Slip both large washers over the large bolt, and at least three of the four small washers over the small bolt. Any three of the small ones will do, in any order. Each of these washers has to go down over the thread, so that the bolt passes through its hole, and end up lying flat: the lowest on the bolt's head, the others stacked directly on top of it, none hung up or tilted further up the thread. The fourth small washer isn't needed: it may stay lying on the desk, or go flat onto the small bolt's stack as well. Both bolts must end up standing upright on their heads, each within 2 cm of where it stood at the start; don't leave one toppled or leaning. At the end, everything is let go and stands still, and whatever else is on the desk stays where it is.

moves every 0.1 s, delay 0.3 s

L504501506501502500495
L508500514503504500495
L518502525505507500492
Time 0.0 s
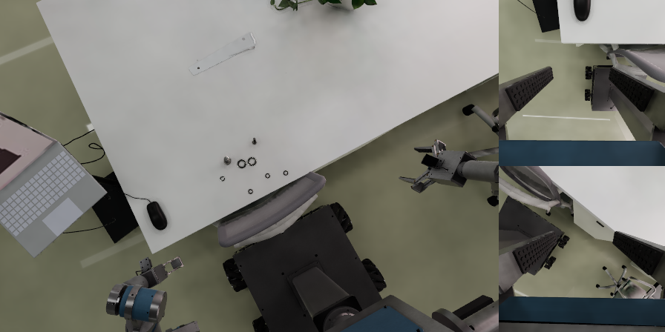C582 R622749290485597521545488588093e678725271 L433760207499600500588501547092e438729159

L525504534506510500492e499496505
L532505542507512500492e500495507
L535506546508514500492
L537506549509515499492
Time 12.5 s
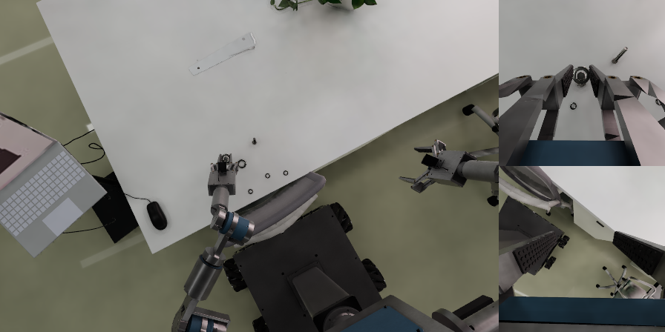C582 R622749290485597521545488588093e678725271 L477784301498580560600500505028e456730175

L500504500
hold
hold
hold
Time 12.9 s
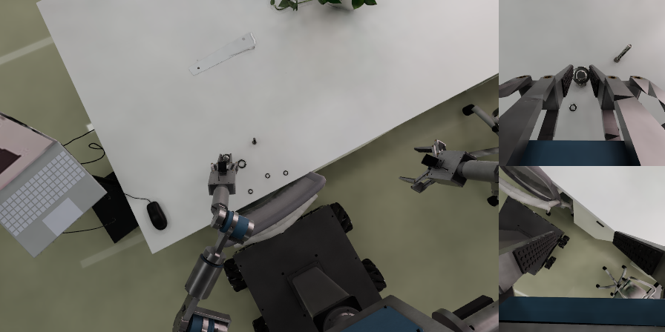C582 R622749290485597521545488588093e678725271 L477786302498580560600500505028e457731175

L501505501
L501510501
L501517500
L501522500
L500520499
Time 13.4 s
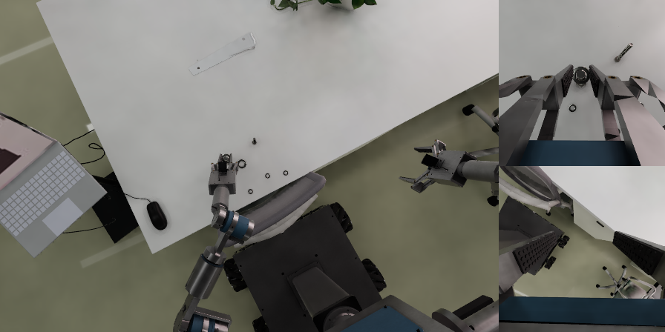C582 R622749290485597521545488588093e678725271 L477787302498580560600500505028e457731175

L500514499
L500507500500500500522
L500502500500500500522
L500500500500500500515
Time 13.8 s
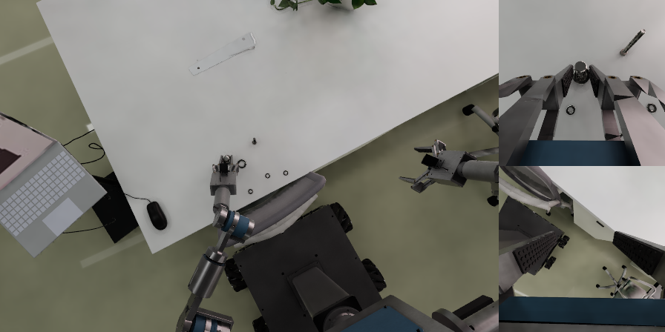C582 R622749290485597521545488588093e678725271 L477796302497580560600500505028e458733173

hold
hold
hold
hold
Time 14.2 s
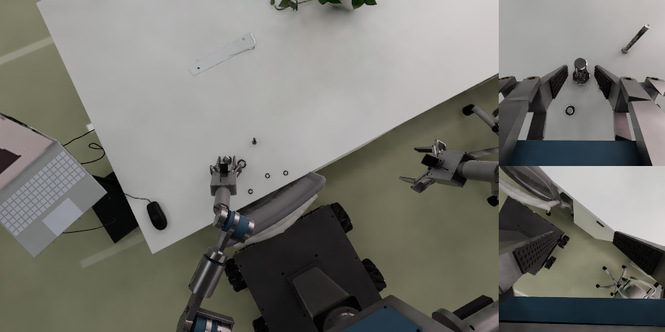C582 R622749290485597521545488588093e678725271 L477797302497580559600500505048e458733173

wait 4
L500493497500500500495
L500486493499500500495
L500473486
L500462480498501500500
L503470483497501500500
L506479489497501500500
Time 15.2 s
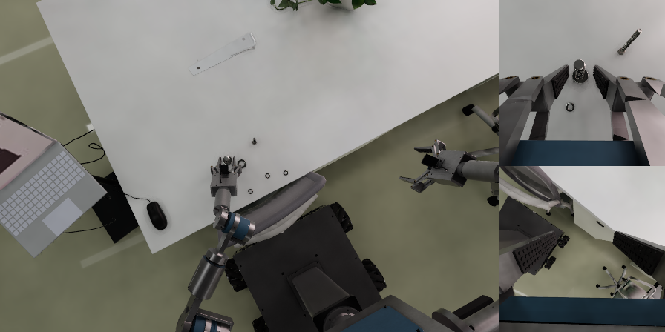C582 R622749290485597521545488588093e678725271 L478794300498580559600500504044e458733173

L518497495493503500500
L530511501489504500500e524485527
L530518506490504500500e527485526
L525522507492503500500
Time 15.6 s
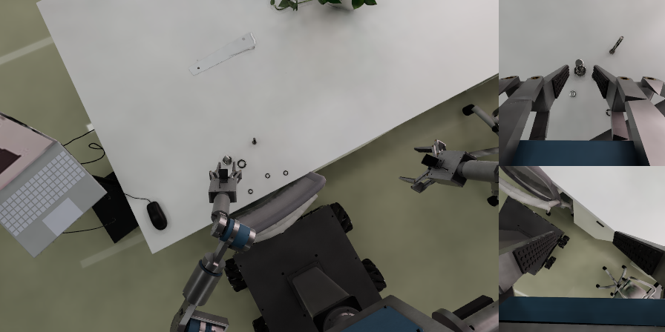C582 R622749290485597521545488588093e678725271 L480782293499584555600500503044e456730175

L514526508496502500500
L507527509
L501521506
L500513503
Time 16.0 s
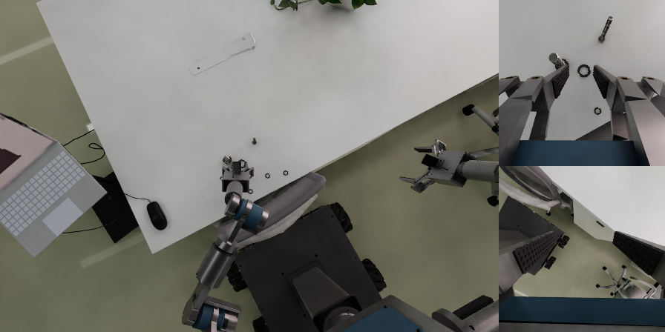C582 R622749290485597521545488588093e678725271 L489790295500590543600500498044e464725184

L501505502
L500502501
hold
hold
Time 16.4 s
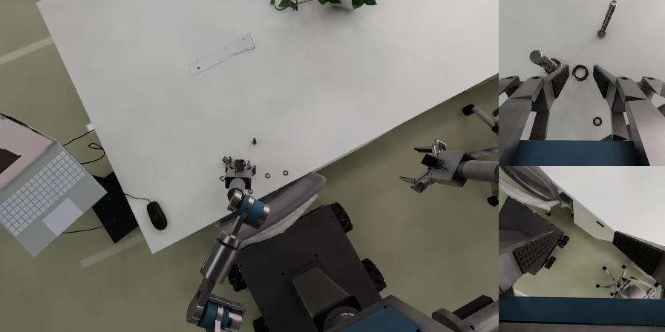C582 R622749290485597521545488588093e678725271 L491798298502590543600499497044e467725185

hold
L499503503500500500495
L498506506500500500495
L500508504500500500492
L501510501500500500492
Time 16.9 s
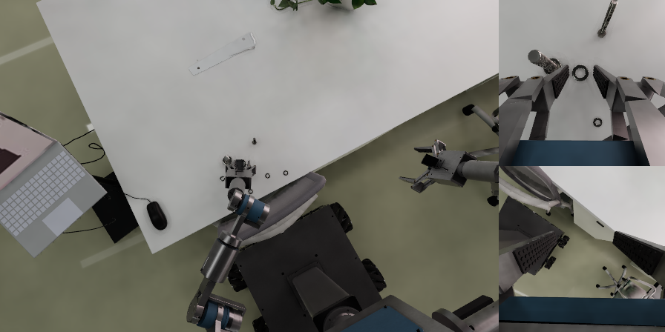C582 R622749290485597521545488588093e678725271 L491799298502590543600499497043e467725185

L500506500500500500494
hold
hold
hold
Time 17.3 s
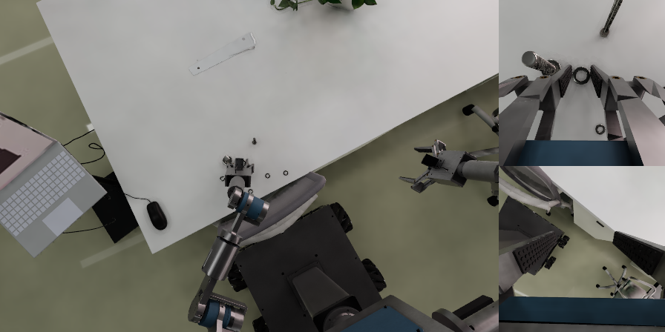C582 R622749290485597521545488588093e678725271 L491802300502590543600500497032e468724186

L500500500
L500499500
L500499500500500500495
L500499500500500500495
L500500500500500500492
L500500500500500500492
L500499501500500500495
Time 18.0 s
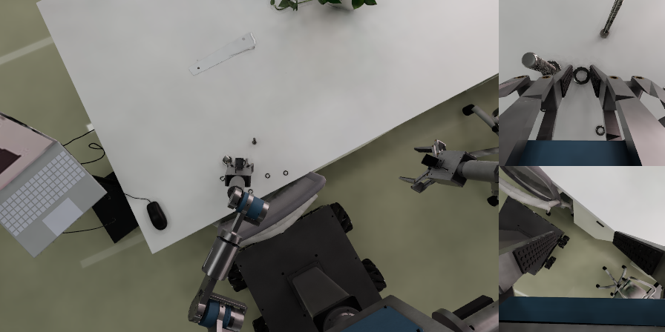C582 R622749290485597521545488588093e678725271 L491801300501590543600500497029e468724186

L500500500500500500495
L500500500500500500506
hold
hold
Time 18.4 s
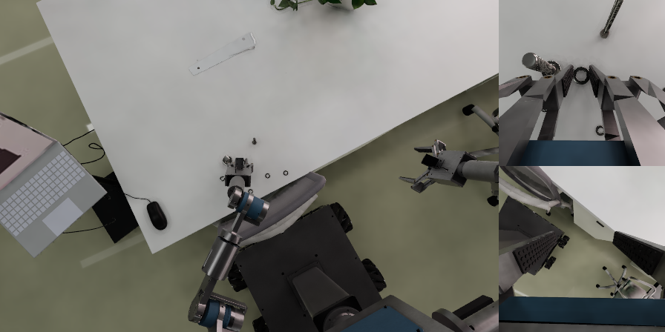C582 R622749290485597521545488588093e678725271 L491801300501590543600500497028e468724186

hold
L500493500
L500485500
L497470501
L492459501
L482455501506498500500
L474456501511495500500e469508482
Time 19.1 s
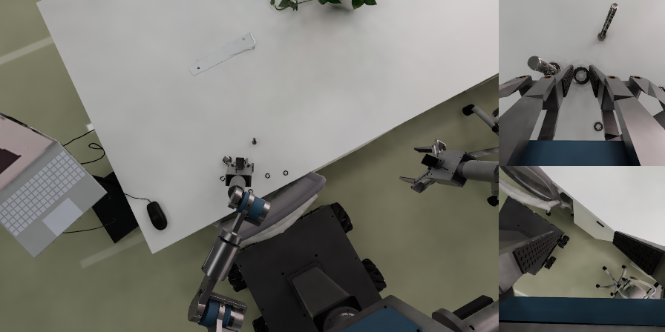C582 R622749290485597521545488588093e678725271 L491799300501590543600500497028e468724186

L468466498511494500500e469510479
L467471499511496500500
L477486500507497500500
L488497501504498500500
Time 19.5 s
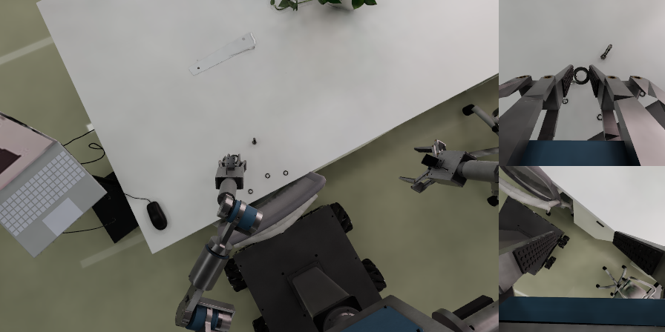C582 R622749290485597521545488588093e678725271 L483778300500585552600499501028e459723183

L500511502
L506522503
L506519502
L504511502
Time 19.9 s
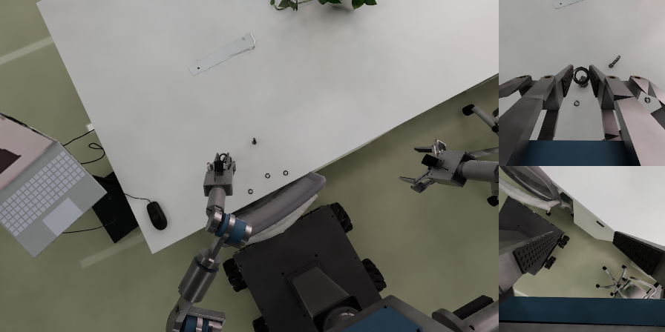C582 R622749290485597521545488588093e678725271 L476773300498580560600499505028e453727177

L502504501
Le505503500
Le505503500
hold
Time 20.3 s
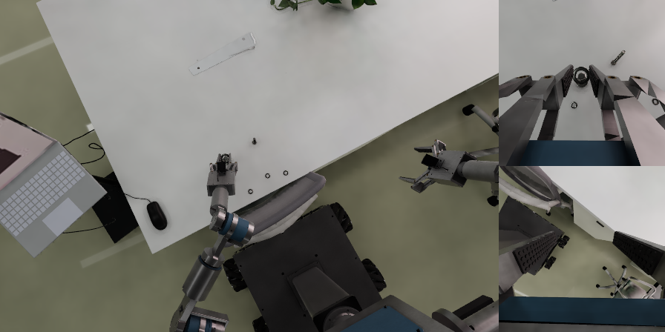C582 R622749290485597521545488588093e678725271 L477780301497580560600500505028e455729176

hold
hold
L500505501
L499510501
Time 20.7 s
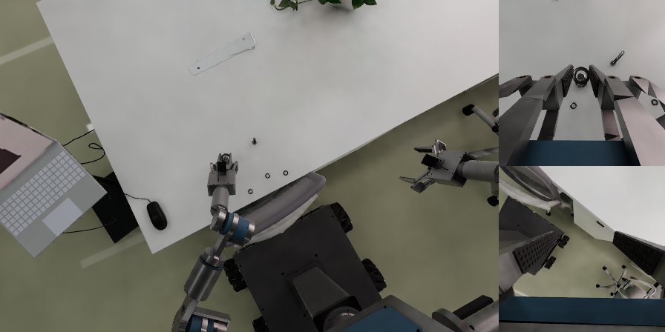C582 R622749290485597521545488588093e678725271 L477780301497580560600499506028e456730176

L499511502
L500509502
L500508502
L500508502
L501505501
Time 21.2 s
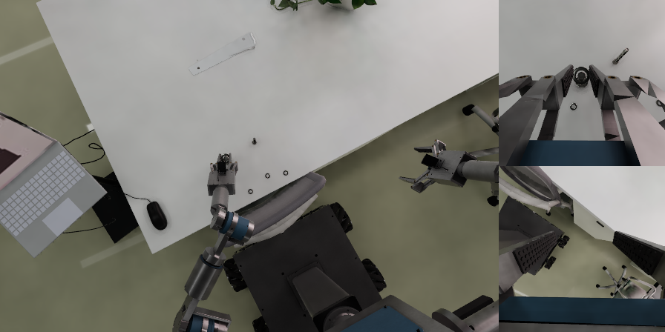C582 R622749290485597521545488588093e678725271 L477784301497580560600499506028e457731175

hold
hold
hold
L500504500
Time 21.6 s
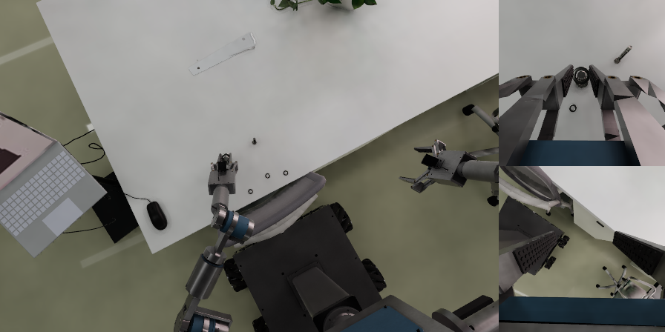C582 R622749290485597521545488588093e678725271 L477786302497580560600499506028e457731175

L500509500
L500516500
L500521500
L500518500
L500513500
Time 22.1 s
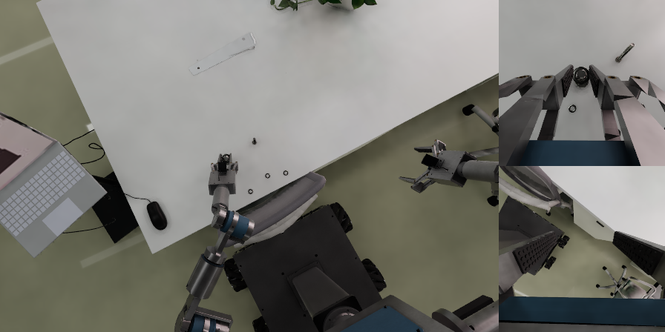C582 R622749290485597521545488588093e678725271 L477788302497580560600499506028e457732175

L500506500500500500522
L500502500500500500522
L500500500500500500516
hold
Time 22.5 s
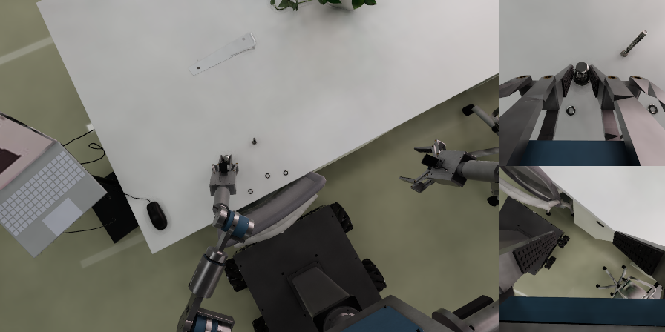C582 R622749290485597521545488588093e678725271 L477795302497580560600499506031e459733173

hold
hold
hold
hold
